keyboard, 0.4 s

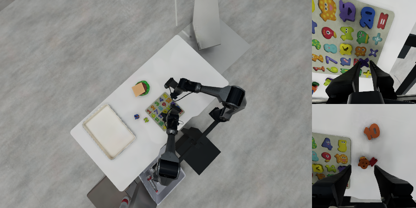R 155 886 193, 0 100 0, 67 0 74, 59. L 95 898 -6, 0 100 -2, 85 -1 -53, 24. Camera 943, 0 99 12, 100 0 0

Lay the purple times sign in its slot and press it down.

R> z2 L> d20 f5 s3 e7 x5
